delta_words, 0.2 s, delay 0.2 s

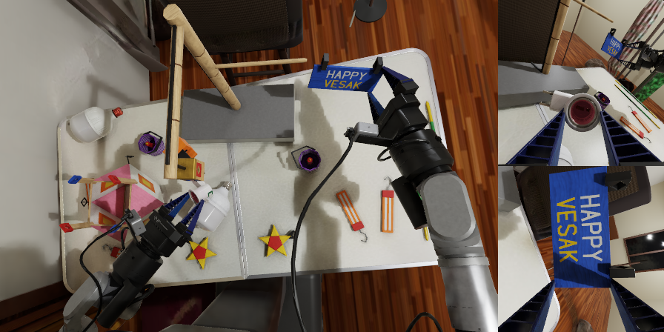R 158 678 259, -36 32 88, 19 -89 40, 74. L -265 685 6, 59 19 79, 77 -43 -47, 46. Camera 903, -19 98 12, 98 19 0

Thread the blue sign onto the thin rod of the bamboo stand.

R left 10 up 39 away 15 tipaway 15 ccw 2 tipright 8 close 40 L left 37 up 26 near 11 tipaway 3 ccw 9 tipright 11 close 45
